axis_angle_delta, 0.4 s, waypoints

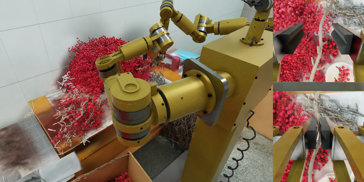R 509 -172 164, 27 -20 -94, -96 -12 -25, 6. L 492 -68 217, 51 -40 -76, -86 -21 -47, 47. Camera -253 667 767, 61 -52 -60, -65 -76 0

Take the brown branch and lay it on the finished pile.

right position: 0.0 0.0 0.0; rotation: -0.17 0.38 0.91 0.1; gripper: 0.0
left position: 1.2 -0.3 -3.4; rotation: 0.56 0.66 0.50 1.3; gripper: 4.9
